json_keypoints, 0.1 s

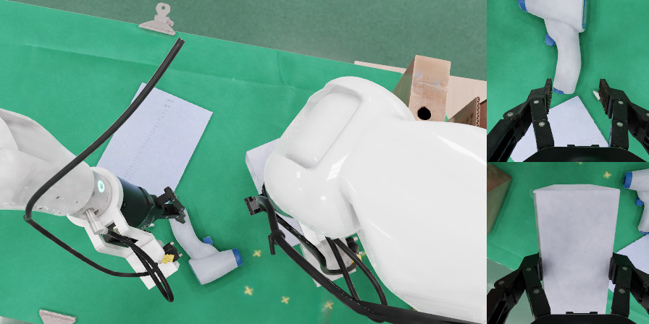R 462 -92 215, 19 2 -98, -55 83 -9, 63. L 400 89 79, 7 -21 -98, -69 70 -20, 53. Camera 283 -66 895, 29 6 -95, 21 -98 0
{"right": {"points": [439.6, -94.8, 332.7, 485.2, -126.2, 218.5, 439.6, -57.6, 211.3]}, "left": {"points": [391.5, 113.7, 196.0, 374.2, 114.1, 71.7, 424.8, 62.9, 86.2]}}

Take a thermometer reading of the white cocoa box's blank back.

{"right": {"points": [439.7, -94.7, 332.8, 474.0, -109.2, 216.8, 450.9, -74.5, 213.2]}, "left": {"points": [392.6, 95.8, 181.0, 377.5, 101.7, 56.1, 424.5, 43.4, 71.0]}}
